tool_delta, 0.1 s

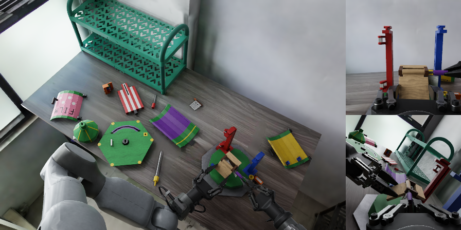R 246 963 319, -56 19 81, 62 -55 55, 9. L 181 986 355, 74 9 67, 67 -1 -74, 58. Camera 1073, 0 86 52, 100 0 0

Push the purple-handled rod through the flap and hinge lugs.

R501500506500500500491 L499500500500500500498
